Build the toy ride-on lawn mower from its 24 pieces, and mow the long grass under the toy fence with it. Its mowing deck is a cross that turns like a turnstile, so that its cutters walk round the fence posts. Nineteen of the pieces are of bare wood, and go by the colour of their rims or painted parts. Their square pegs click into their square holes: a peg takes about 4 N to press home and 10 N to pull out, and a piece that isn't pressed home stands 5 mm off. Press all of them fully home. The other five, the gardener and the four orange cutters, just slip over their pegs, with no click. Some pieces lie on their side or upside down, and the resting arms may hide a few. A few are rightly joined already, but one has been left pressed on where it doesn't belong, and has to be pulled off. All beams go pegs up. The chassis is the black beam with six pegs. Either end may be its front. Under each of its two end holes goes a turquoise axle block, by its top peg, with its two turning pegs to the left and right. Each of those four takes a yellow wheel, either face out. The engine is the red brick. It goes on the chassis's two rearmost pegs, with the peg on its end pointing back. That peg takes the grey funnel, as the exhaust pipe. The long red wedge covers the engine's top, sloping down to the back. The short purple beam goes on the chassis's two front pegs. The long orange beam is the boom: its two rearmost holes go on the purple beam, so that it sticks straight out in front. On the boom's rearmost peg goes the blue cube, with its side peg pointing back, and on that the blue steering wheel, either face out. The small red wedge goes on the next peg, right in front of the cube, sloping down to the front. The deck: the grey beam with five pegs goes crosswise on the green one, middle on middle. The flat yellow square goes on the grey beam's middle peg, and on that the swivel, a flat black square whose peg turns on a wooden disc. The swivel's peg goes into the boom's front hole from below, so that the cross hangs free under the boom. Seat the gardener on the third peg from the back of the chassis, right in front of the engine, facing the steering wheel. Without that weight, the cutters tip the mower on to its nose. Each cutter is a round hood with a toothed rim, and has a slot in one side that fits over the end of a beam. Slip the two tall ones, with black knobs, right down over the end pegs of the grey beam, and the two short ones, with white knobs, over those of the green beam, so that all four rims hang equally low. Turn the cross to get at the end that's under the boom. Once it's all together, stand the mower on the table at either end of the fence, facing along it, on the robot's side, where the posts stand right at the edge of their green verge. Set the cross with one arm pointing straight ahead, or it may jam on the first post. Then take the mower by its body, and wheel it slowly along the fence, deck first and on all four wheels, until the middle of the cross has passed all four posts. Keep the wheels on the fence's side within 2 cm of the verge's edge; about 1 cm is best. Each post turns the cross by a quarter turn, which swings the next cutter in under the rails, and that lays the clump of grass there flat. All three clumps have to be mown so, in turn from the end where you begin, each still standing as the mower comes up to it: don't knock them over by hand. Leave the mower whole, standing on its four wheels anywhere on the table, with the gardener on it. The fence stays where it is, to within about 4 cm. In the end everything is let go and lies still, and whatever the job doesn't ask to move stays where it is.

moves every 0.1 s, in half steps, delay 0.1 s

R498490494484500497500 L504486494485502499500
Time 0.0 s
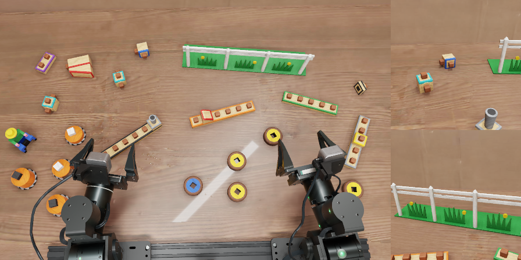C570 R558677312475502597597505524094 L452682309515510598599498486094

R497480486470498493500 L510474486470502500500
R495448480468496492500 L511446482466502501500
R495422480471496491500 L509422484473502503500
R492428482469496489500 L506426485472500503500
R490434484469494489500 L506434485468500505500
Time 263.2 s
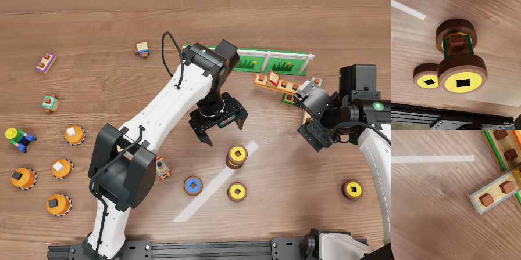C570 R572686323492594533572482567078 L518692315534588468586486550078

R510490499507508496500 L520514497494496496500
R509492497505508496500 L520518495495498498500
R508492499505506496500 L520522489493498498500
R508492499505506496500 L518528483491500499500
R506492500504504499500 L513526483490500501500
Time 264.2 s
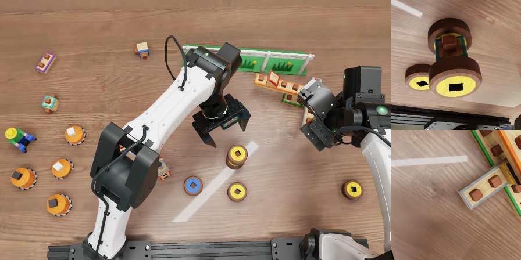C570 R573685323494593536574480564078 L521694315535588468585485551078

L508514491494500500500
L504508494
L501502497
hold
hold
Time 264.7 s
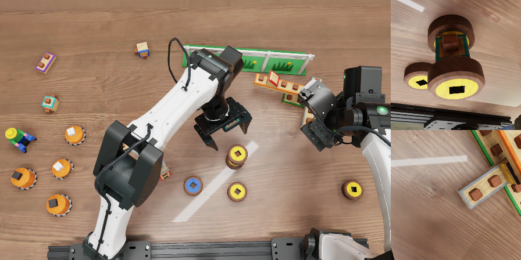C570 R573685323495593536574480564078 L522696314535587465585487552078

hold
L509524484490496508500
L519546470482490517500
L521550468482490517500
L519550470484488516500
L514540478490486514500
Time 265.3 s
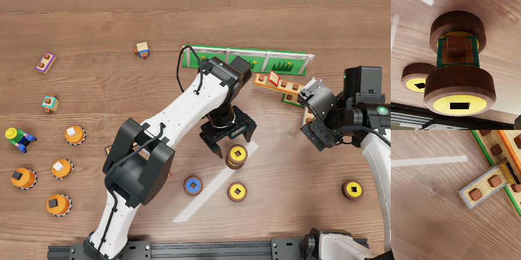C570 R573685323495593536574480564078 L525703309530586459584497555078

L511534483491488511500
L509532484494490508500
L508528487498494505500
L504524488498496505500
L503518490
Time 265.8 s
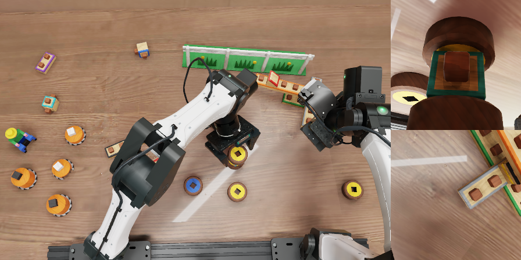C570 R573685323495593536574480564078 L528710306528586458581502559078

L504516492
L500512494
L499508496
L498502505502498499500
L499500511
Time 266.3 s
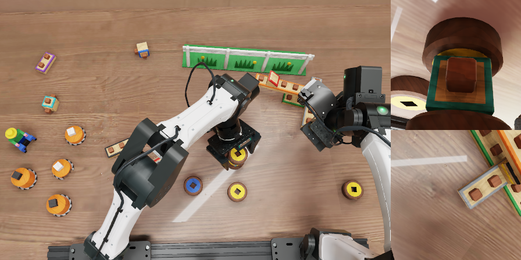C570 R573685323495593536574480564078 L528711305528586458580502559078

L499496515504496499500
L499496515504496499493
L498496513504496499493
L497496510
L497496510
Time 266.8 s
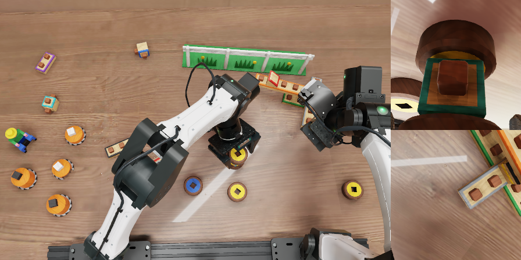C570 R573685323495593536574480564078 L529712306529586459580501560071

L494494508
L494494508
L498494505502500499495
L498496505502500499495
L498496507
L498496507
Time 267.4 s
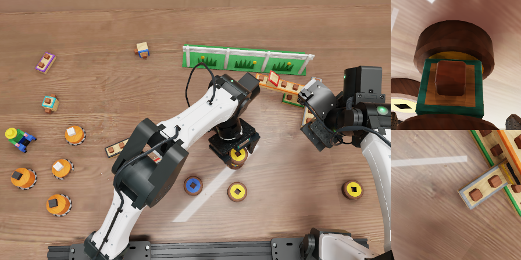C570 R573685323494593536574480564078 L529712306529586459580501560067

L498496505
L498496507
L499496504502500499494
L499496504502500499494
L501496504
L501496504
L501496504
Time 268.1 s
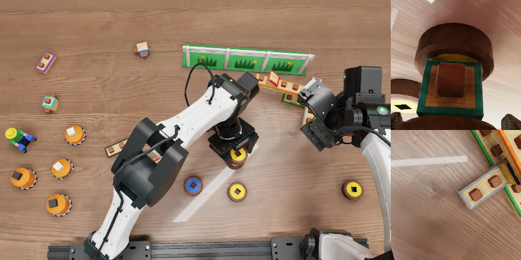C570 R573685323494593536574480564078 L529712306530586459580501560061

L501496504
L501496504502500499460
L501496504502500499460
L501496502502500499460
L501496502502500499460
L501496502502500499460
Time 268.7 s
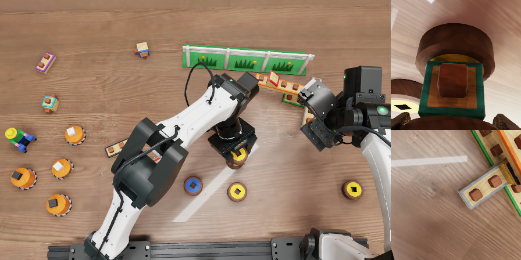C570 R573685323494593536574480564078 L529712306530586459580501560051

L501496502
L501496502
L501496502
L501496502
L501496502
L501496502
L503496501
L503496501
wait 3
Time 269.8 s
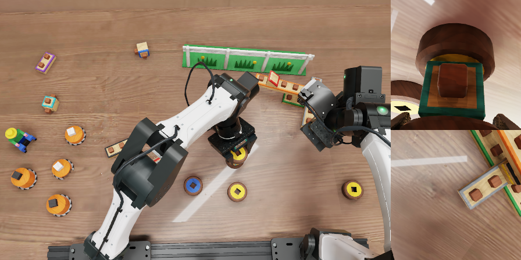C570 R573685323494593536574480564078 L529711307529587460580501560051

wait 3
L505480502503500497490
L509460508506500494490
L511444501511506494490
L508440491512510498490
L494462487518518504490
L480486490526522508490
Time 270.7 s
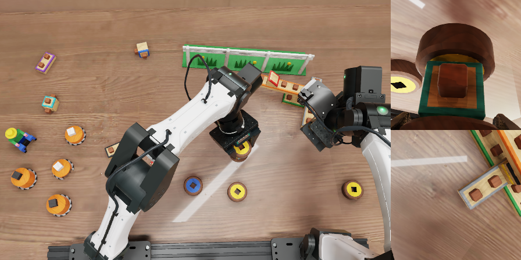C570 R573685323494593536574480564078 L530701309533589467580492559051

L472500499534526512490
L463510508538526512490
L458518514541524516490
L452524514542524517490
L449526513542524519490
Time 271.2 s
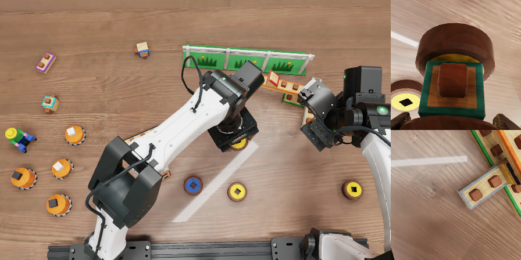C570 R573685323494593536574480564078 L526697313529595489587478545051

L448526515543522521490
L446526516543522526490
L446528516543520526490
L444528517543518528490
L442528516544516529490
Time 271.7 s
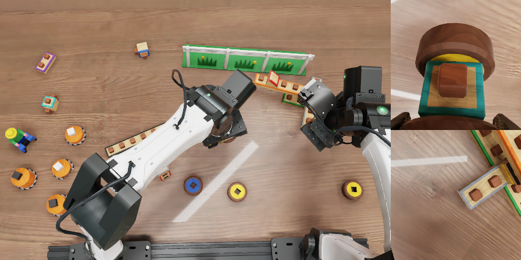C570 R573685323494593536574480564078 L518697320525595518591471528051

L440528516544514531490
L438528517544514531490
L436528517543510534490
L436528516542508536490
L436530516542506536490
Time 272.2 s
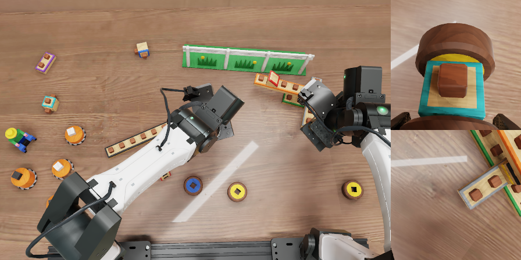C570 R573685323494593536574480564078 L510696326518586547595472514051

L435532514543504538490
L438540510541502541490
L439546508541500541490
L447564499540498543490
L449576494538498544490
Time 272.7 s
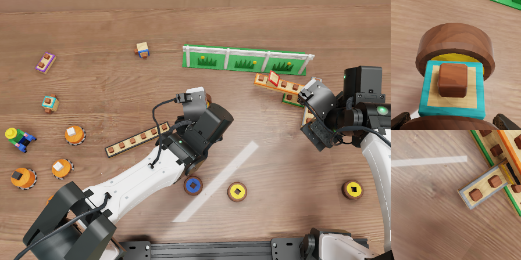C570 R573685323494593536574480564078 L503699333510567574598479506051

L458570487522498539490
L459584480512496540490
L468582481510496537490
L474582479509496533490
L471582476505496534490
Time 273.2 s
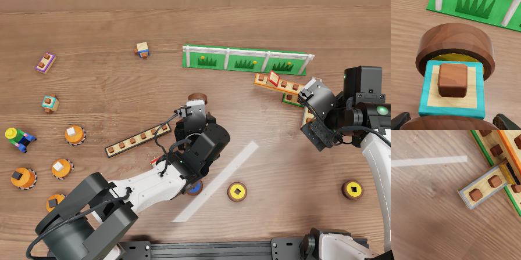C570 R573685323494593536574480564078 L502705334503552586599487505051

L471568476501496529490
L473562477496498527490
L474558479495498523490
L478560478494500521490
L477566476494500521490
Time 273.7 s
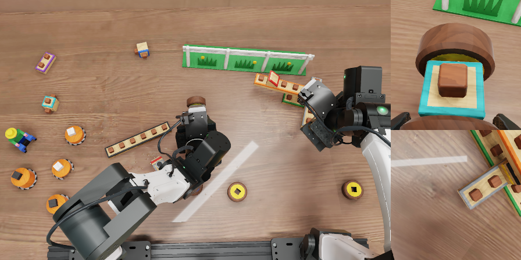C570 R573685323494593536574480564078 L501709334500548588599491505051

L477566476494500521490
L477562476492498520490
L478554474492498520490
L479548475491500518490
L481546475493500517490
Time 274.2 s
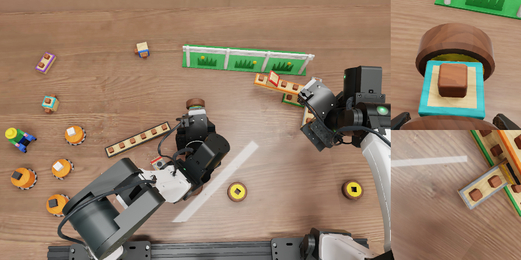C570 R573685323494593536574480564078 L500711334499547588600492505051

L481546475493500517490
L479546475491500518490
L483536480493500515490
L490518491497498510490
L494510494
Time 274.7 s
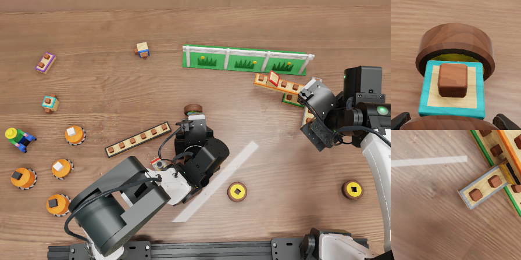C570 R573685323494593536574480564078 L498716332496549587600498506051

L495506498
L497502499
hold
hold
hold
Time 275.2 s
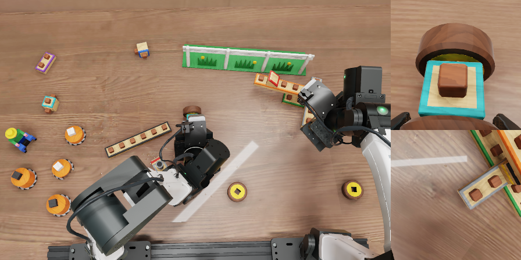C570 R573685323494593536574480564078 L498717331494550587600501506051

hold
L501510508499498498490
L501522515
L500524506497498499490
L499514498497500499490
L504506501499500496490
L504502505500500494490
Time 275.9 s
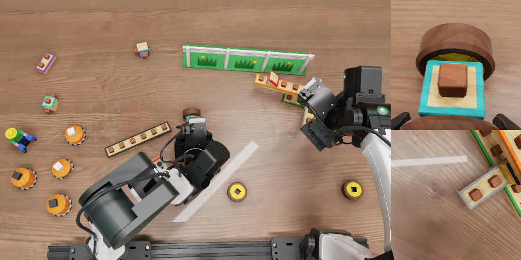C570 R573685323494593536574480564078 L497720331493550586600502506051

L504502505501500496528
L503502503501500496528
L503502503501500496522
L503500503
L503500503
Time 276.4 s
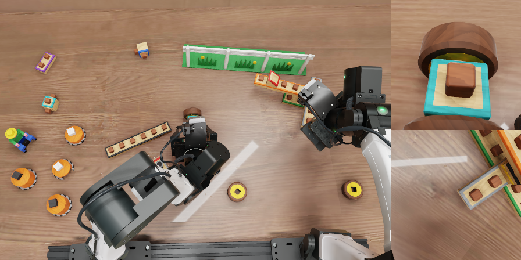C570 R573685323494593536574480564078 L498720331493550586600502507078

hold
hold
hold
L501496489
L500490475
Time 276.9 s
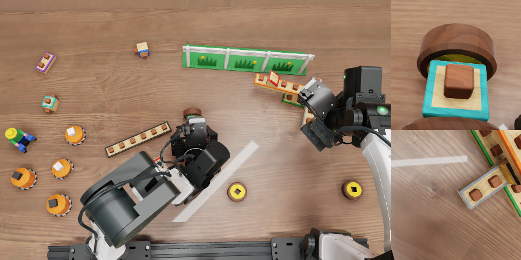C570 R573685323494593536574480564078 L498720331494550586600501507078

L500480458497502499500
L504462450
L507442459500504500500
L508434468498508507500
L504432486493514515500
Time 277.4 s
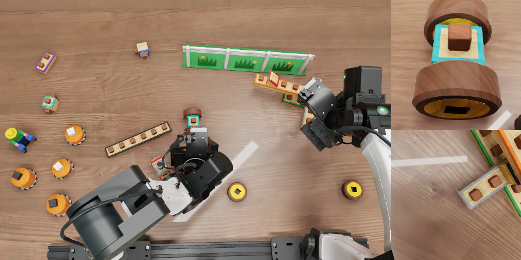C570 R573685323494593536574480564078 L497718321494556583600508502078

L507430502489520518500
L515428514486526520500
L520428516484532520500
L515434518482534521500
L511438515479536520500
